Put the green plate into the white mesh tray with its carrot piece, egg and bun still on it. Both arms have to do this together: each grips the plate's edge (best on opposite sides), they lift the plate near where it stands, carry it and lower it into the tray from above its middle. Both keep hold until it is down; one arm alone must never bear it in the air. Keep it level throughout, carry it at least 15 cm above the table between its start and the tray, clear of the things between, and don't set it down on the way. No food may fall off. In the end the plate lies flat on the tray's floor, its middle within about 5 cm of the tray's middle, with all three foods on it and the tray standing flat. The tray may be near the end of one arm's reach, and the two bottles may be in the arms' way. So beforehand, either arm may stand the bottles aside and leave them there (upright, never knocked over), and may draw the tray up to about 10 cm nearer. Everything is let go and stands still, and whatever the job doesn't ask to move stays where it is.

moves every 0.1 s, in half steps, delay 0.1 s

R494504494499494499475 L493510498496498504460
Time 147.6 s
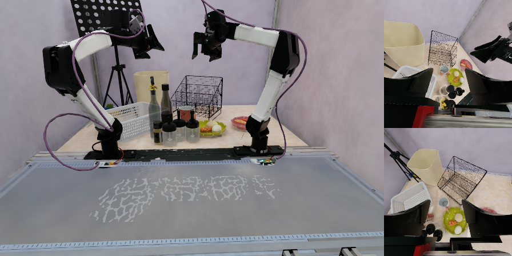C521 R511514536465530589594515532087 L458507522555512583580463452087

R490508490497488497475 L486520500491496508460
R481518477494474494482 L470540498483494514469
R474526467493464490500 L456554497475490521500
R470532460492454486500 L443568499470488526500
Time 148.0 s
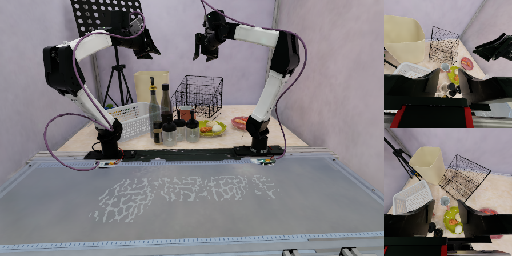C521 R509516534460532586592516537062 L456511522553518583582463456047

R469530453493448484500 L442572494465490530500
R469526450493446484500 L441574490464490532500
R466526447495444483500 L439574489462492530500
R466526444496442484500 L440576486462492530500
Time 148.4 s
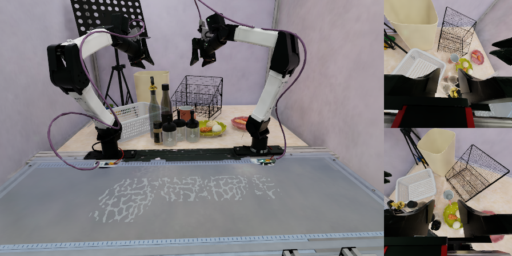C521 R504522529445540573583513555062 L447523522543539581589466469046

R466528447498440483500 L437576486461492529500
R475520463499456487500 L457548486474496522500
R474524464499456487500 L455546488473496521500
R470526462499454484500 L451546489471496522500
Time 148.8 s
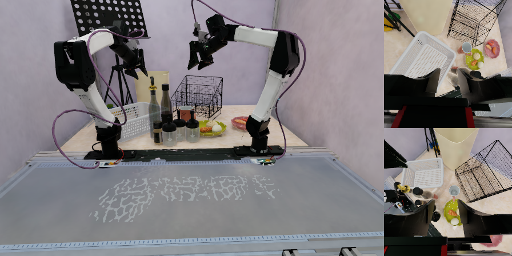C521 R500525522431546556567510574062 L439536520533561572594472480046

R464530457500446483500 L442552491468494522500
R462530454500442483500 L441560493467494523500
R462522451502440484500 L449554490470496520500
R462514451505440487500 L454544489474496519500
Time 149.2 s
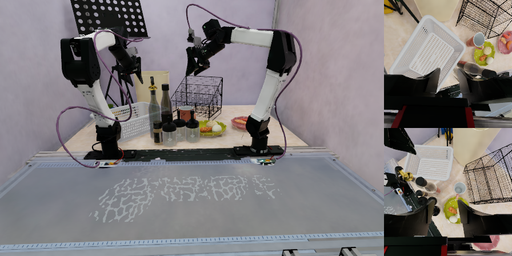C521 R496532517426554540552508585062 L433544520526573563596477487046

R460508449507440487500 L459534492478498515500
R458508447509440489500 L463526493483498514500
R459506448507442490500 L473514495488498511500
R462506454507446493500 L483502497494500508500
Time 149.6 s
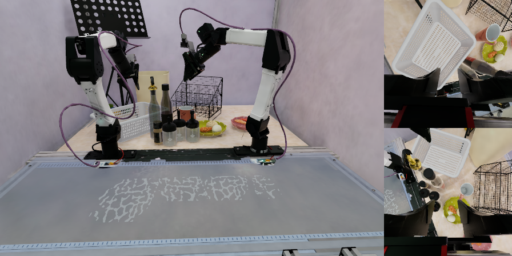C521 R491537512423560521530505595062 L428550518521581555598481492046

R464504462506456494500 L487496498498500507500
R465500467506464497500 L489492500
R470494471506470500500 L490492501
R472490479506478503500 L490492501
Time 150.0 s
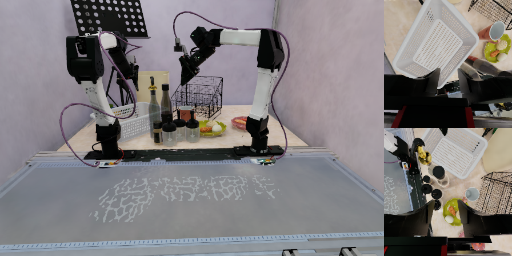C521 R487541507424564508513503599062 L427551518519583553598482492046

R473486487506484503500 L492492500
R472484488504488504500 L492492500
R469484491504488504500 L492492500
R472486494504490504500 L492492500
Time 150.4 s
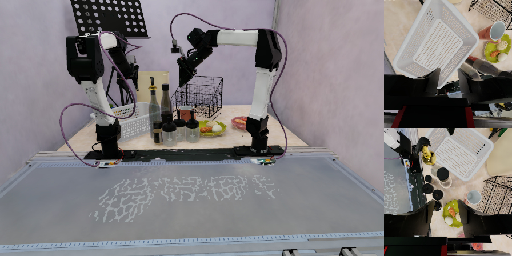C521 R484542506424565504508503600062 L427551518519583553598482493046

R475484497506492506500 L492492500
R480480497506494506500 L493490501
R483476497507494507500 L494492503
R484476501507494507500 L496494501
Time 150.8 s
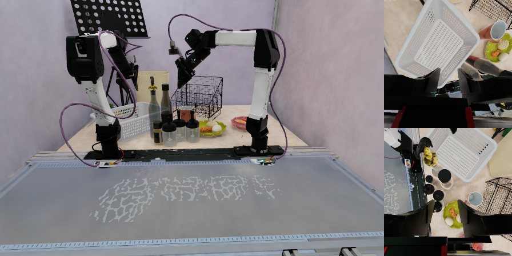C521 R483543505425566502506504600062 L426550518518583553598483492046

R484476501507494507500 L496500501
R484476501507496507500
R484476501507496507500
R484476501507496507500
R486476502507496507500
R486476502507496507500
R486478502507496507500
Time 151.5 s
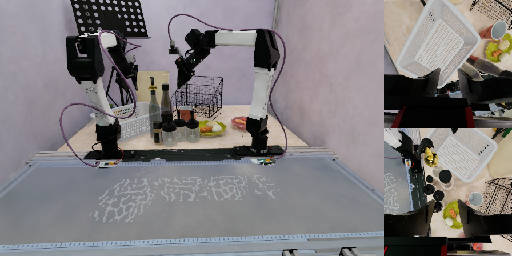C521 R483543505425566502506504600062 L426550518518583553598484492046

R489482503506496506500
R489482503506496506500
R489482503506496506500
R489482503506496506500
R489482503506496506500
R490484501506496506500
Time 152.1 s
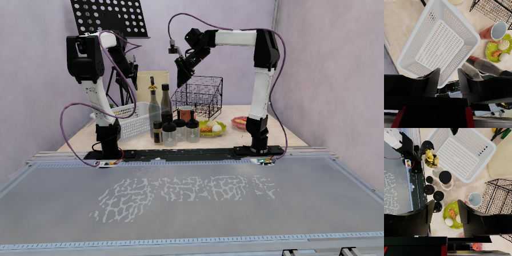C521 R482542505424565503506502600062 L426550518518583553598484492046

R492490500504496504500
R494496500
R496498498
hold
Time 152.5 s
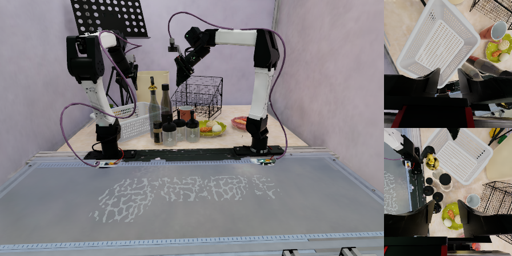C521 R481541505423564503505501600062 L426550518518583553598484492046

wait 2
R479506498
R463512496
R448520497
R446522501
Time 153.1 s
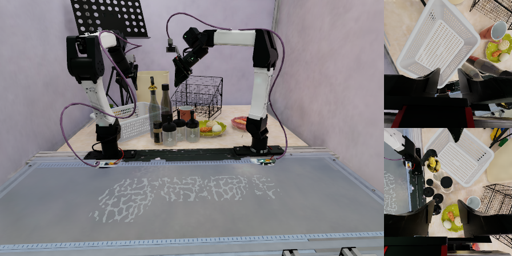C521 R478542504423563501502500600062 L426550518518583553598484492046

R453516509499506501500
R460508513499508501500
R469504513499510501500
R476502512500510500500
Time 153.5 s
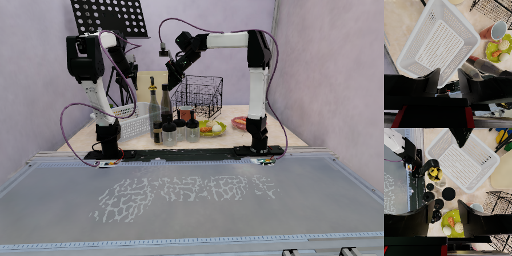C521 R470545504423564499499501600062 L426550518518583553598484492046

R481504509500510500500
R487504510500510500500
R487504510500510500500
R486504511499508499500
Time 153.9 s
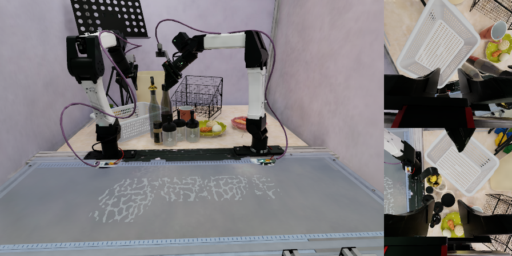C521 R467546504422563500500500600062 L426550518518583553598484492046

R484506509499508499500
R488506508499508499500
R497504506499508499500
R500502506499508499500
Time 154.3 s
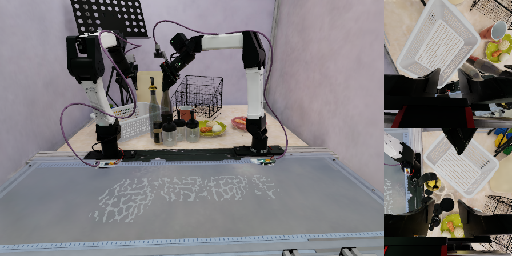C521 R465547504422563500500500600062 L426550518518583553598484492046

R501502507499508499500
R503502509499508499500
R503502506499508499500
R503502506499508499500
R503502506499508499500
R503502506499508499500
R503502506497508500500
R503502506497508500500
R503502503
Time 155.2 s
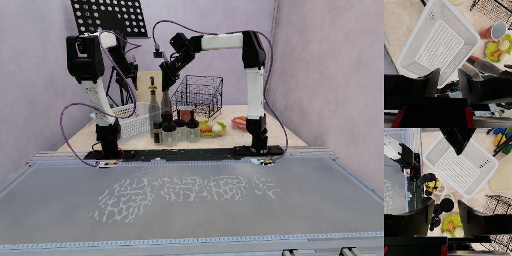C521 R465546505422563501501500600062 L426550518518583553598484492046

R504504502
R504504502
R504504502
R506504500
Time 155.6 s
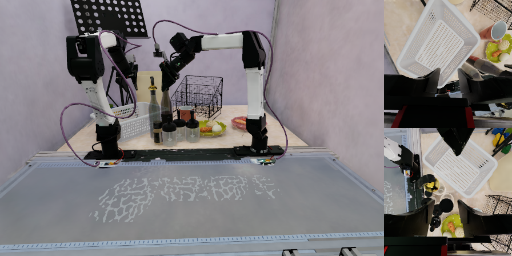C521 R464546505422563502503501600062 L426550518518583553598484492046

R506504500
R506504500
R506504500
R506504500
R506504500
R506504500
R506504500
R504504499
R504504499
R503502500
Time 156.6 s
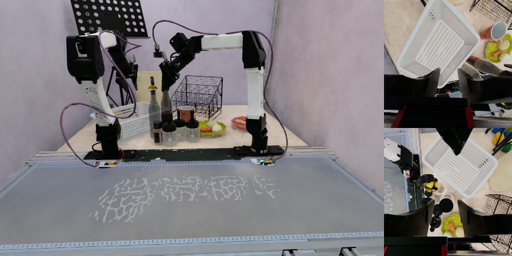C521 R464547505422563502504501600062 L426550518518583553598484492046

hold
hold
R503500500500500500460
R503500500500500500460
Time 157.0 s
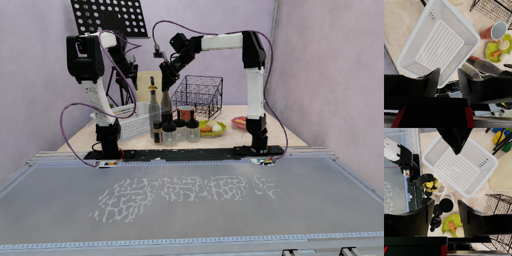C521 R465547505422563502504501600057 L426550518518583553598484492046

R503500500500500500460
R503500500500500500468
R503500500500500500468
R503500500500500500468
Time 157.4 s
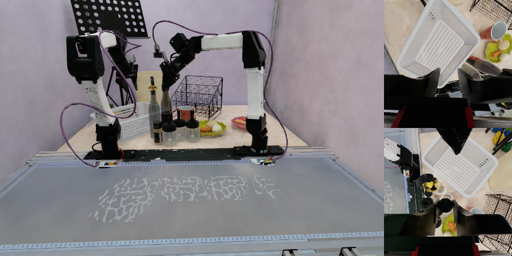C521 R465547505422563502504501600033 L426550518518583553598484492046

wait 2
R504482502
R504466502500500503490
R507430504500500506490
R507394507500500508490
R509360516503506511490
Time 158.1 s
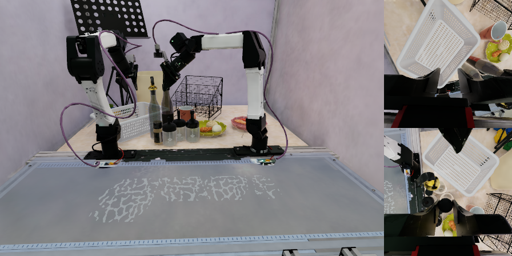C521 R466545505424565502504502600033 L426550518518583553598484492046

R511346529504512513490
R527370535503524509490
R544400541499534501490
R561432547496544498490
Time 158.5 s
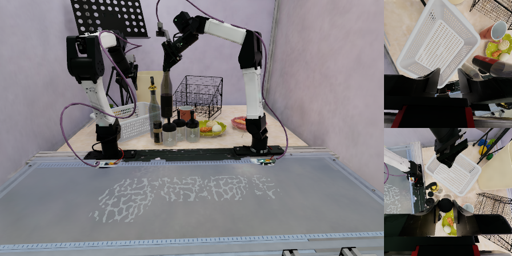C521 R468522509420559510512499599033 L426550518518583553598484492046

R568444554494550497490
R571450560497554500490
R575444561501556501490
R553450547503542503490
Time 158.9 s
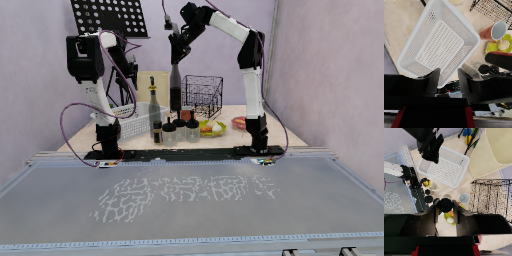C521 R478518515426563524532501595033 L426550518518583553598484492046

R558448544504540504490
R562446545506540506490
R554458542504536507490
R567460547506538506490
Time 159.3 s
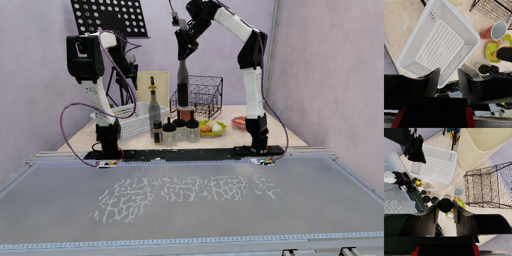C521 R487514521433564537549501587033 L426550518518583553598484492046

R574456546506538506490
R578450542508536506490
R587442539510536507490
R590442539511536509490
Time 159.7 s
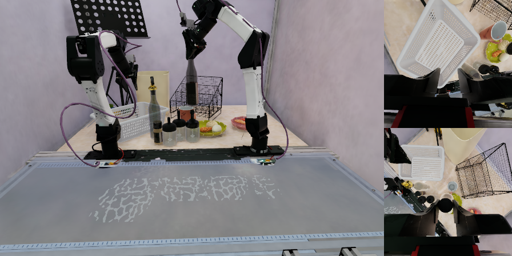C521 R497513527442567547564502577033 L426550518518583553598484492046

R594446535510534507490
R573448522510526507490
R575444517513524507490
R577446518513522507490
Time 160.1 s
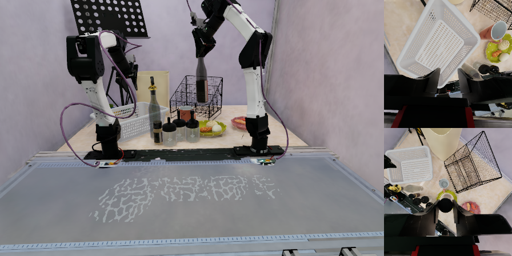C521 R509512534451568555576501566033 L426550518518583553598484492046

R589450523513524507490
R573452516513520507490
R573450513514518509490
R572448512515516507490
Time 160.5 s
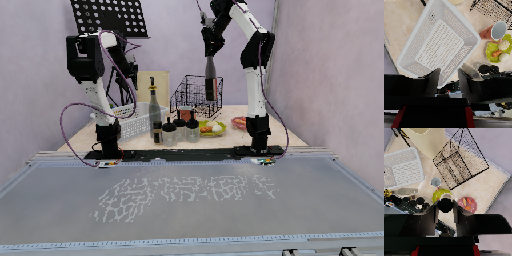C521 R521511538460569560584501555033 L426550518518583553598484492046

R584448516515518507490
R568452513514514506490
R568456513515512505490
R563458514515508505490
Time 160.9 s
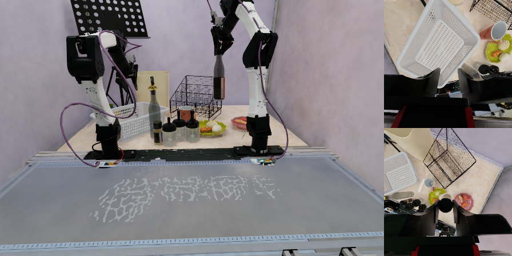C521 R533510542467569565590502544033 L426550518518583553598484492046

R576464522515510505490
R563464517516508502490
R562468519517508500490
R557470520516506502490
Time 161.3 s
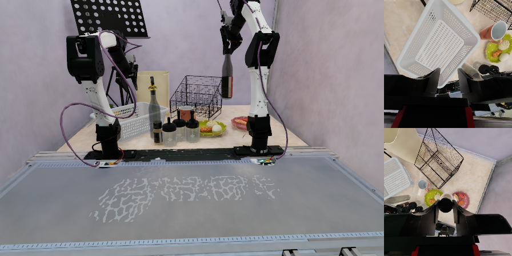C521 R545509545473569568594502535033 L426550518518583553598484492046

R569474529516508502490
R556470527516506502490
R554478534516508499490
R551484542516506499490
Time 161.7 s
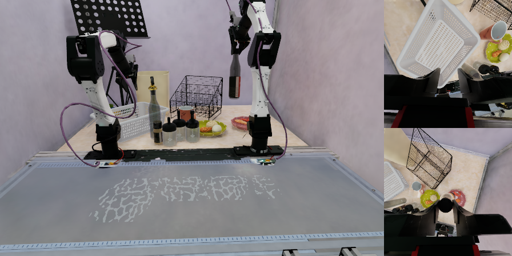C521 R556510547479569570596502527033 L426550518518583553598484492046

R561490555517510500490
R551490551516508499490
R551496562517510498490
R545498568517508498490
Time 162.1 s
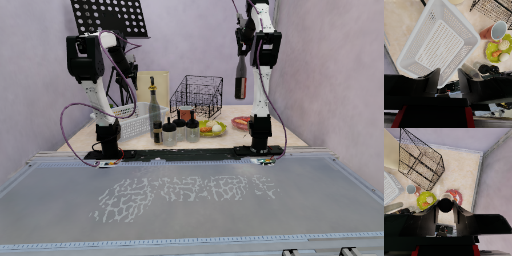C521 R565512551485569571598503519033 L426550518518583553598484492046

R556510579516514499490
R548502568516510499490
R545510576517512498490
R539518582516514496490
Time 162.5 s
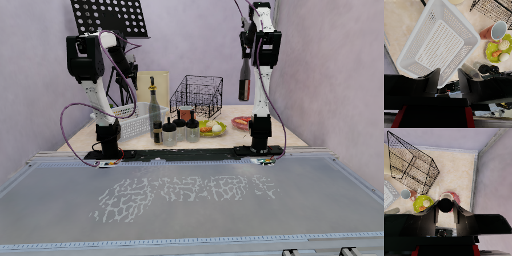C521 R571516557489569572599503512033 L426550518518583553598484492046

R543528589516518496490
R539510573517516498490
R539514579518520496490
R537520583518520496490
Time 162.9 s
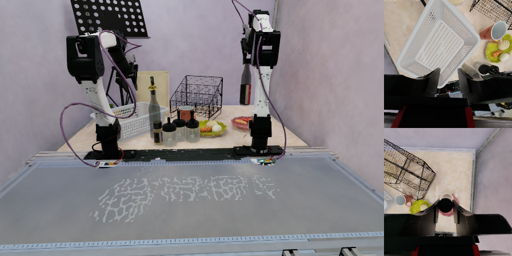C521 R575524564493570572600502507033 L426550518518583553598484492046

R533528587518522496490
R530538590517522498490
R529542588517522498490
R523528577518518496490
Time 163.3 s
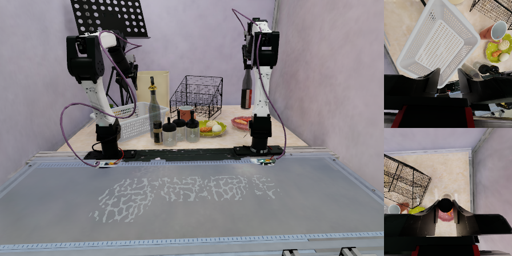C521 R579533571500570572600502498033 L426550518518583553598484492046

R521524568518514496490
R517516558518512496490
R513512554520508498490
R510500546518506496490
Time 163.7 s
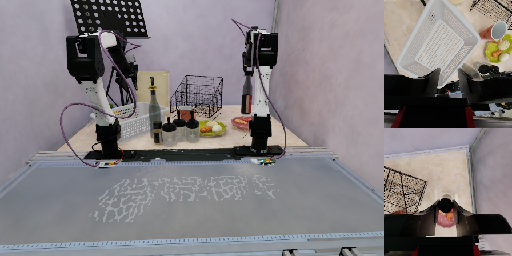C521 R581542576505570571600501492033 L426550518518583553598484492046

R507496540518504496490
R508490537518504496490
R505492534518504496490
R503488530517504498490
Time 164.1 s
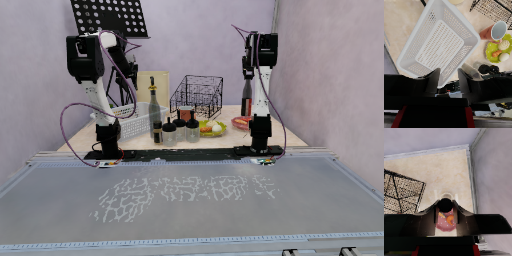C521 R582547578506569572600501491033 L426550518518583553598484492046

R504484527516504496490
R502492517511502497490
R501498513509502497490
R501504510509502497490
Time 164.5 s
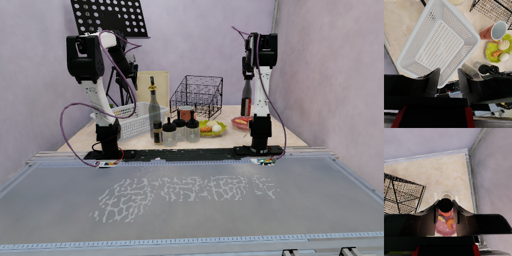C521 R583547581507566575599501490033 L426550518518583553598484492046

R500504508
R501504507
R501504507
R500504506
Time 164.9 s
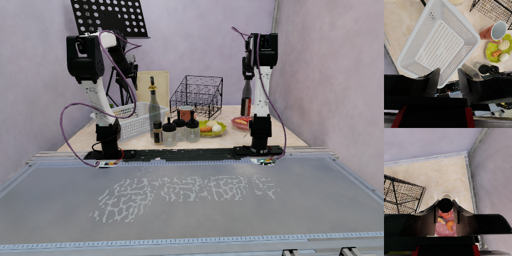C521 R583547581507564577599501490033 L426550518518583553598484492046

R500504506
R498504504
R498504504
R498504504
R498504504
R498504504
R498504504
R500504503
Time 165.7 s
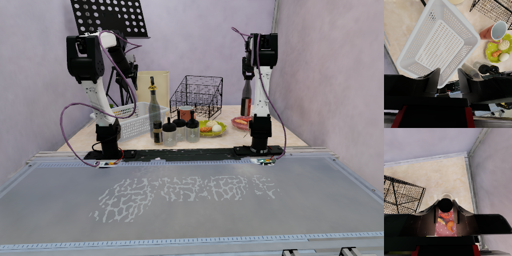C521 R583547581508563577599501489033 L426550518518583553598484492046

R500504503
R500504503
R500504503
R500504503
hold
R500504503
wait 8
R500502503499500501528
R500502503499500501528
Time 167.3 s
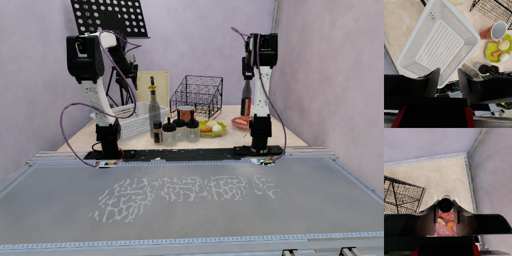C521 R583547581508563577599500489033 L426550518518583553598484492046

R501502501499500501527
R500496500
R500488497
R500488497
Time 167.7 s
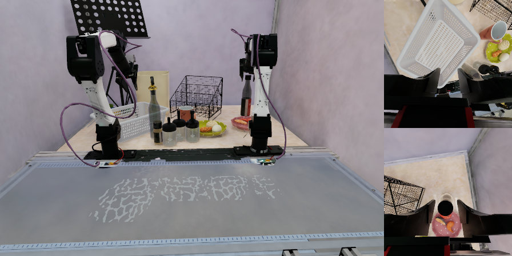C521 R583549582508564576599500489060 L426550518518583553598484492046

R500488497
R500488497
R500488497
R498480480
R495476463
R482472437504494499500
R468462414507490499500
R464450416510488499500
